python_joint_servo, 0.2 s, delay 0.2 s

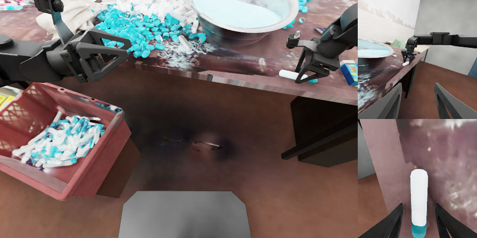R joints -76 54 88 -69 -70 53 63, 590 -355 16, 4 11 -99, 94 -34 0, 47. L joints 69 -60 -90 97 78 -48 17, 497 135 179, 11 -99 10, -97 -9 22, 48. Torso joints 140. Base. Camera 220 24 384, 49 0 -87, 0 -100 0
right.servo_j([-1.329, 0.944, 1.543, -1.210, -1.215, 0.918, 1.101])
right.gripper.move(0.047)
left.servo_j([1.210, -1.053, -1.573, 1.693, 1.366, -0.834, 0.290])
left.gripper.move(0.048)
torso.move(0.140)
base.move(0.000, 0.000, 0.000)

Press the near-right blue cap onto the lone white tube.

right.servo_j([-1.419, 0.977, 1.543, -1.280, -1.373, 0.904, 1.260])
right.gripper.move(0.048)
base.move(0.000, 0.000, 0.001)
